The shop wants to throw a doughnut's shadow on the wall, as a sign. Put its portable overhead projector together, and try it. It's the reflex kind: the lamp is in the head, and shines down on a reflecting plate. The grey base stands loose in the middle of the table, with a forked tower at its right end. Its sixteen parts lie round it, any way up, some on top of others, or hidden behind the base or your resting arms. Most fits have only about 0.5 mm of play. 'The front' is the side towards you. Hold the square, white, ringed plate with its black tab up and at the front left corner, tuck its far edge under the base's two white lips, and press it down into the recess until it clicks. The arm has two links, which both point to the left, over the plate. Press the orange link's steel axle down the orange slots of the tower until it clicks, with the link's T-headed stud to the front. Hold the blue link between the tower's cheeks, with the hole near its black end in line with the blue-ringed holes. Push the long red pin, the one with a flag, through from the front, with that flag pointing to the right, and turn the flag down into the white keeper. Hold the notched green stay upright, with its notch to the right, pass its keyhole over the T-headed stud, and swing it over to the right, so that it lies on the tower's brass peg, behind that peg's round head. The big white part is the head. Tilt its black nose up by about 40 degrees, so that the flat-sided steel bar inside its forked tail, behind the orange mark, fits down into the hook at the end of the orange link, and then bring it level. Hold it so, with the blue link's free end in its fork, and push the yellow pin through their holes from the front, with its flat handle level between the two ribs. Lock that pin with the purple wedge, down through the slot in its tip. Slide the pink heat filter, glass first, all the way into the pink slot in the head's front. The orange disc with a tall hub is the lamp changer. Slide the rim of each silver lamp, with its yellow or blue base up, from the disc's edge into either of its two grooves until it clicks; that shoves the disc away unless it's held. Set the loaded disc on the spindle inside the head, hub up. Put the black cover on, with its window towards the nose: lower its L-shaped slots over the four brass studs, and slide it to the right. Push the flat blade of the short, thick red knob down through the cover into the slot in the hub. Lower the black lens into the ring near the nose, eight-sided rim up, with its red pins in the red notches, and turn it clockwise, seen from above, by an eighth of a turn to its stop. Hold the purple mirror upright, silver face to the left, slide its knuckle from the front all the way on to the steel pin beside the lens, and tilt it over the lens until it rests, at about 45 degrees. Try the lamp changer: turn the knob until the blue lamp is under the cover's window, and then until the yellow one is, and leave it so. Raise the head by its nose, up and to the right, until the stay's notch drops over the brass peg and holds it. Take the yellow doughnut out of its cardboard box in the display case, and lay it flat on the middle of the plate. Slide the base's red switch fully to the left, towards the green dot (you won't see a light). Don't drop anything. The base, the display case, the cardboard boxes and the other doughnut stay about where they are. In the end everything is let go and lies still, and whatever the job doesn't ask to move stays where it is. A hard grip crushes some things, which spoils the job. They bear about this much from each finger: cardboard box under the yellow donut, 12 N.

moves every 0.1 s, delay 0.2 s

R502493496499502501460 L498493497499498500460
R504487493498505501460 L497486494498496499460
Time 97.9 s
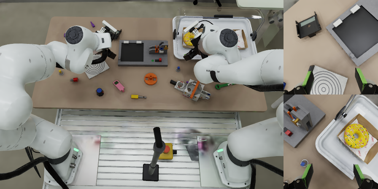C565 R560739421485587547578481560087e606625298 L452741423520588543581510442088e400626305

R507476486496508502460 L495475489497494499460
R508472483495510502462 L494471487496493499460
R509470482495511502473 L493469486496492500470
R508471483495511502483 L493469487496492500479
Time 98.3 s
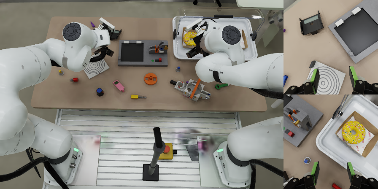C565 R562731416487589545584486552053e608626290 L450733420518590541586506449057e398626297

R508472483495511502494 L493470486496492500488
R508471483495511502500 L493471486496492500500
R509471483495511502500 L493470486496491500500
R508471483495511502500 L494470486496491500500
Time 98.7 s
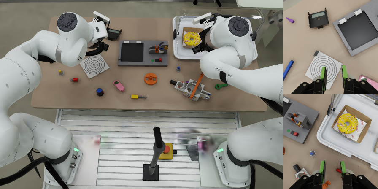C565 R566719409491591540592492538036e610629276 L447721415513592537591503459036e395628285

R508471483496511501500 L493470487497492500500
R508471482496511501500 L493470487497492499500
R509472482496511501500 L493470486497492500500
R509471483496511502500 L493470486496492500500
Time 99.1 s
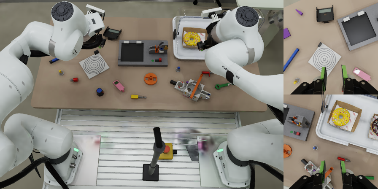C565 R568708403494593537597496525036e611632267 L444710410510593535595501469036e394631277

R508471484496512501500 L494470486496491500500
R507471483496511501500 L493470487497491500500
R504483490497506500500 L496482492498495501500
R501495496 L499495496
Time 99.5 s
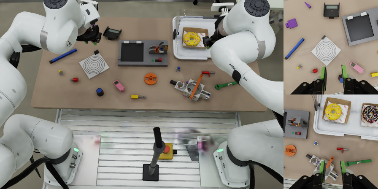C565 R572696396498595532600499509036e611636261 L441698405506595531598500482036e394633272

R500504501 L500504501
hold
hold
hold
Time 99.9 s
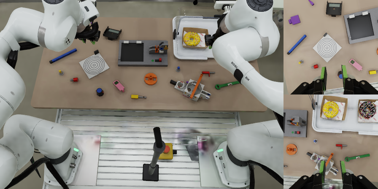C565 R572694395499595531600500505036e610636260 L440695403505595530599500484036e394633271

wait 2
L499506504500502501492
L498513509499505501492
L496523516497508502494
L495528521496509503500
L496529522497510503500
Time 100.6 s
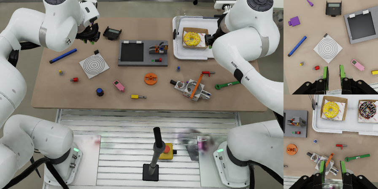C565 R572694395499595531600500505036e610636260 L439700406504596528598502478028e395632275

L497527521497510502500
L495527520497510502500
L495527521496511503500
L496528521496511503500
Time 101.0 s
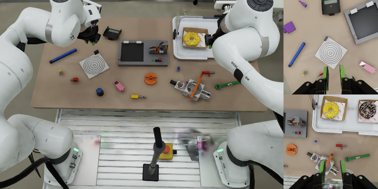C565 R572694395499595531600500505036e610636260 L437712414503597522593505464028e397628287

L496528521496510502500
L495527521497510501500
L495528520497510502500
L496528520497510502500
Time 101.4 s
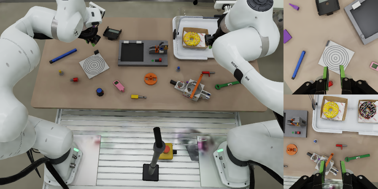C565 R572694395499595531600500505036e610636260 L435722421502598517587506452028e399626299

L496528520496510502500
L498516513498506500500
L499514511498505500500
L500514508498507500500
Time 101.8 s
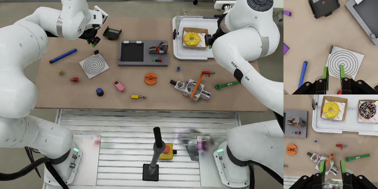C565 R572694395499595531600500505036e610636260 L433735430501599512579506440028e403626313

L498520511497506501500
L499513510499503500500
L501508504498507500500
L500507501497511501500
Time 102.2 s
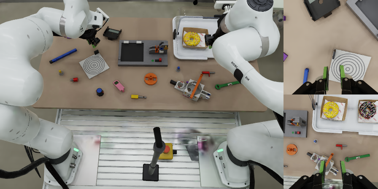C565 R572694395499595531600500505036e610636260 L432740433501600509575505434028e404627320

L500511503496510501500
L501508504497506500500
L501506501497506500500
L500505500497508500500
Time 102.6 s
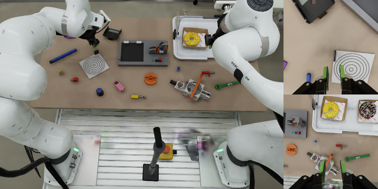C565 R572694395499595531600500505036e610636260 L432744434500600505565503424028e406628324

L501507501497508500500
L502508501497508500500
L501505500497506500500
L500502500
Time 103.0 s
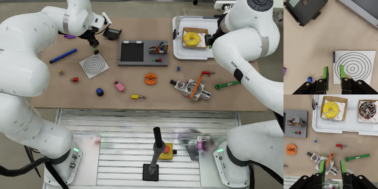C565 R572694395499595531600500505036e610636260 L432746434500600501557501418028e406629327

hold
hold
hold
hold
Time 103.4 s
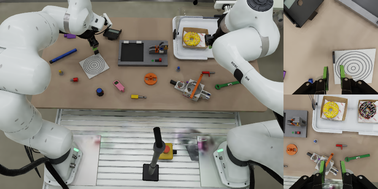C565 R572694395499595531600500505036e610636260 L432747434500600499554499416028e407629329

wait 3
L501511501
L500520501
L500524501501500501500
L500512500
L500506500
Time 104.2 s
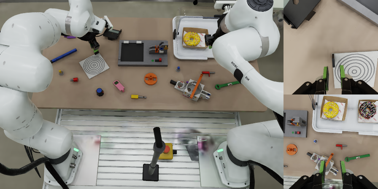C565 R572694395499595531600500505036e610636260 L432752434500600499554499416028e408630331

L499508500
L499512500
L500510500
L500506500
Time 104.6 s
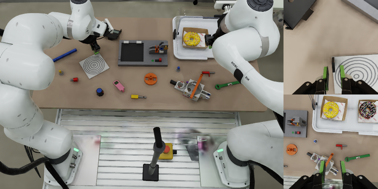C565 R572694395499595531600500505036e610636260 L432756434500600500554500416028e408631333

L500506500
L500508500
L500507500
L500503500
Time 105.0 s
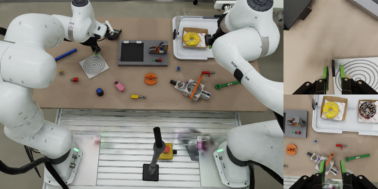C565 R572694395499595531600500505036e610636260 L432760434499600500554500416028e409632334

hold
hold
hold
L500500500500500500472
L500500500500500500472
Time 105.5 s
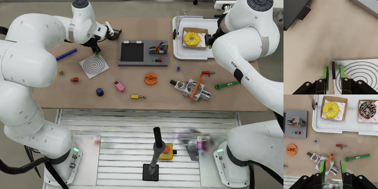C565 R572694395499595531600500505036e610636260 L432761434499600500554500416028e409632335

L500500500500500500475
L500500500500500500484
L500500500500500500493
L500500500500500500493
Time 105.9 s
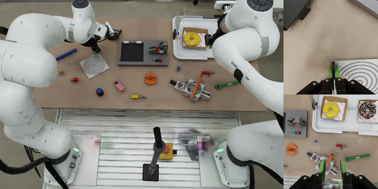C565 R572694395499595531600500505036e610636260 L432761434499600500554500416007e409632335

L500492500500500500493
L500484500
L503479498499495500493
L505481497499489500493
L509489497499485500493
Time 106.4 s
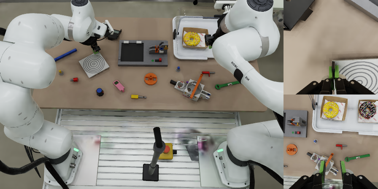C565 R572694395499595531600500505036e610636260 L432757434500600500555500417007e409631333

L510493496498482500493
L510494495498481501493
L510494496498482501493
L510494496498482501493
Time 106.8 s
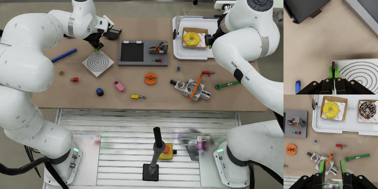C565 R572694395499595531600500505036e610636260 L436752432500600498574499432007e408630331

L510495496498482501493
L510495497498482501493
L511495496498481501493
L511495496498481501493
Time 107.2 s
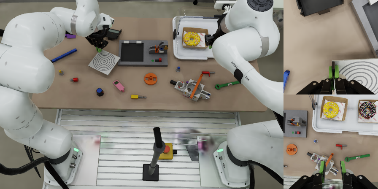C565 R572694395499595531600500505036e610636260 L440750430499600495591499458007e409630331

L511496496499482501493
L511496496498482501493
L511496496498481501493
L511495496498481501493
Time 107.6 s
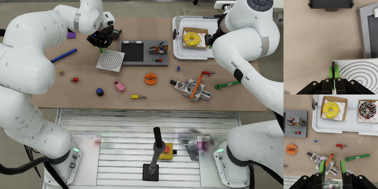C565 R572694395499595531600500505036e610636260 L444749429500600494598499482007e410630330

L512497496498482502493
L512497495498482502493
L511496497498482502493
L511496496498482502493
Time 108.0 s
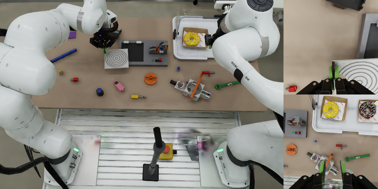C565 R572694395499595531600500505036e610636260 L448747427500600491600501510007e410630330

L511497496498481502493
L512497496498481502493
L511497496498482502493
L511496497498482502493
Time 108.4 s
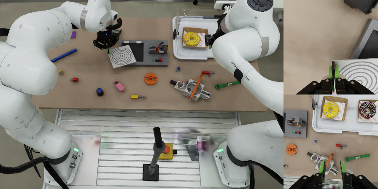C565 R572694395499595531600500505036e610636260 L453746425500599488591505540007e411631331

L511496497499482502493
L511497496498482503493
L511497495498482503493
L512497496498482503493
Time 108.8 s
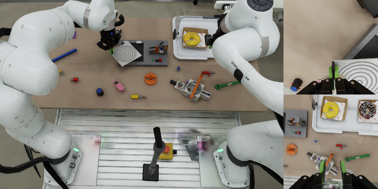C565 R572694395499595531600500505036e610636260 L457744423500599487579508561007e412631331

L512496497498482502493
L511497496498482503493
L511497496498481503493
L512497496498482503493
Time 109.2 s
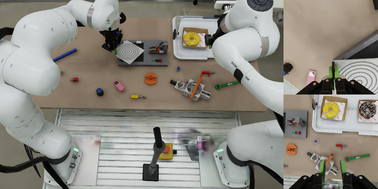C565 R572694395499595531600500505036e610636260 L462743421500599484556513582007e413631332

L512497496498482503493
L511497497498482504493
L512498496498482504493
L512499496498482503493
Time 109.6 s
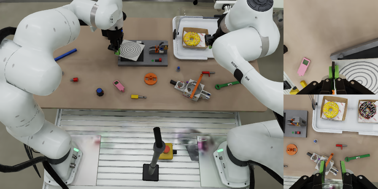C565 R572694395499595531600500505036e610636260 L466742419500598482534517592007e414632333

L511500496498482503493
L506500498499490502493
L504503499500496501493
L502505499500497501493
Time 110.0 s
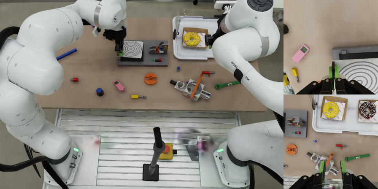C565 R572694395499595531600500505036e610636260 L470742418500598480508520598007e416632333

L502508499
L504507500500498501493
L503507500500497501493
L503507500499497501493
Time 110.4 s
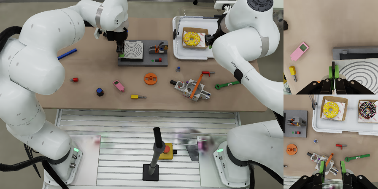C565 R572694395499595531600500505036e610636260 L471744417500598479505521598007e416633334

L502504500
hold
hold
hold
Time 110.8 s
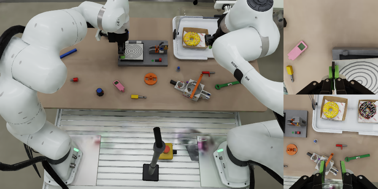C565 R572694395499595531600500505036e610636260 L472747417500598479502521598007e417633335

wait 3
L499502501501501501493
L498505502502501502493
L498507504503501503493
L498508504503501504493
L500507504502501502493
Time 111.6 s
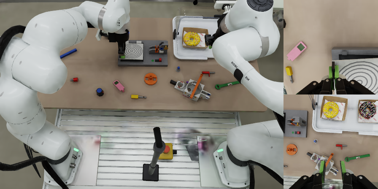C565 R572694395499595531600500505036e610636260 L471747417498598480502520598007e418634335

L502506503
L501506502501500498493
L500506501501500497493
L499506501502500497493
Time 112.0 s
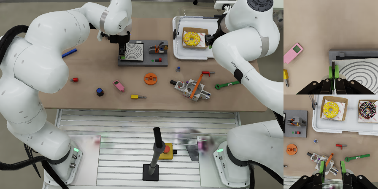C565 R572694395499595531600500505036e610636260 L472750419496598483502518598007e418634336

L498505502502500498493
L500504505502500499493
L499504507502500499493
L499503505
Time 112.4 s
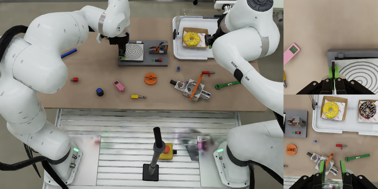C565 R572694395499595531600500505036e610636260 L472751419499599485503515599007e418634336

L500502503
hold
hold
hold
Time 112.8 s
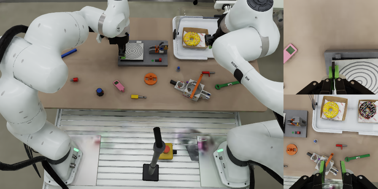C565 R572694395499595531600500505036e610636260 L472752420500599486503514599007e418634336

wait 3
L500503501503500500493
L500504501504500500493
L499505499505500500493
L499504499505500501493
L499504499505500501493
L499504499505500500493
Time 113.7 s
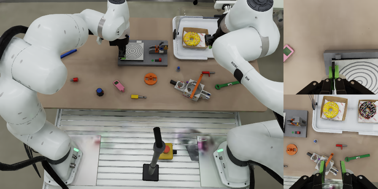C565 R572694395499595531600500505036e610636260 L472754420500600490503510600007e417633335

L499504499504500500493
L498505498504500500493
L498504498504500501493
L498504498505500501493
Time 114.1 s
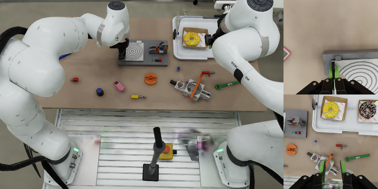C565 R572694395499595531600500505036e610636260 L472755420500600497503503600007e417632333

L498503498503500501493
L498501499
L499500499
hold
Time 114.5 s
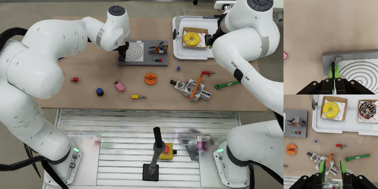C565 R572694395499595531600500505036e610636260 L472757420500600502503498600007e416632331

L499500499500499500514
L499500499500499500510
L499500499500500500510
hold
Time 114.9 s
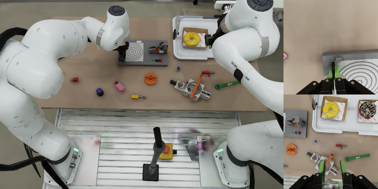C565 R572694395499595531600500505036e610636260 L472757420500600502503498600011e416632331

hold
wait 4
R499507497498502501500 L500492500
R497514494495504503500 L500485500
R495524490491505504500 L498474498499502500500
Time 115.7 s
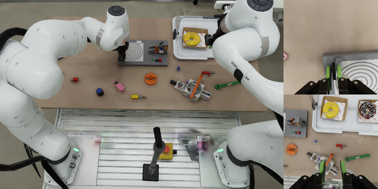C565 R572694394498595530600500504036e610636260 L471756420500600502503498600016e415631330

R494528489489506505500 L495470496499505500500
R494531488488507505500 L490469494499509500500
R494530488488507504500 L486471492500511500500
R494529488488507504500 L484474491500512500500
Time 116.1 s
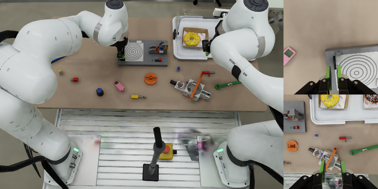C565 R571704390495598518600506496036e609634263 L470746419500600502508498600016e413629326

R493529488488507504500 L484474491500512501500
R494530488488507503500 L483474491499512501500
R494530488487507503500 L483474491499512501500
R493529489487507503500 L482475490500512500500
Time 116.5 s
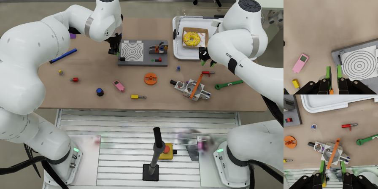C565 R569717385490599502598510484036e608631270 L464734416500600502526498597016e407627317

R494526490489506503500 L484478491500511500500
R496517493493504501500 L489485493500507500500
R497511495492504501500 L491489496500508500500
R497509496490505501500 L492490497500510501500
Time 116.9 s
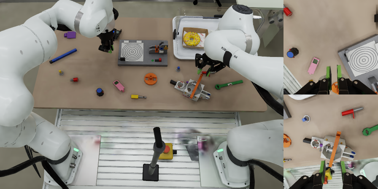C565 R566728381485598487596511473036e607628279 L458724412500600502541498591016e402626310

R497510498490505502500 L491488496500509501500
R498505500495503501500 L495492497500505500500
R498503497493504500500 L496495498499508500500
R498504496490505500500 L496496498499511500500
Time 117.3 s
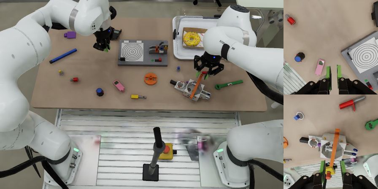C565 R566733379482595476593509466036e606626287 L455720410500600502552498585016e399626306

R498506499488505501500 L496493498500511500500
R499506501489505501500 L496493498500511500500
R498503498490505500500 L495494497500511501500
R498504498490505500500 L495495498500511501500
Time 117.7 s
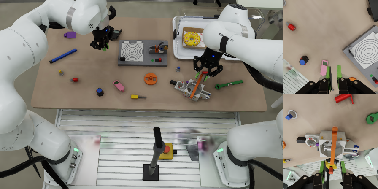C565 R565735378479591464591504458036e605625295 L453717410500600502565498576016e398626305

R498503499493504500500 L497495498500507500500
R499501501496501500500 L499498499
hold
hold
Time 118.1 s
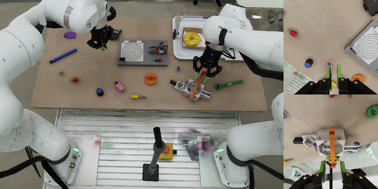C565 R565737378477587456588500453036e604625301 L452716409500600502572499569016e397626304

hold
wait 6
R498510495
R496517492
R495521491499500501500
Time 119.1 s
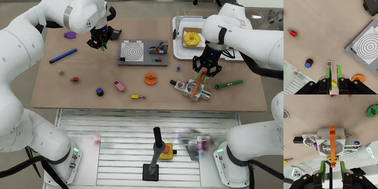C565 R565737377477587456589500453036e604625302 L452716409500600502573499569016e397626304

R496511496
R498507497
R498507496
R497509495
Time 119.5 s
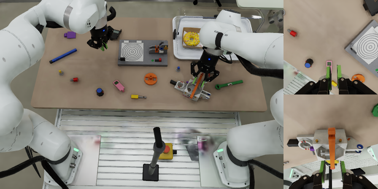C565 R563743374477586454589499454036e604625304 L452716409500600502573499569016e397626304

R496508496
R497507497
R497507497
R497508497
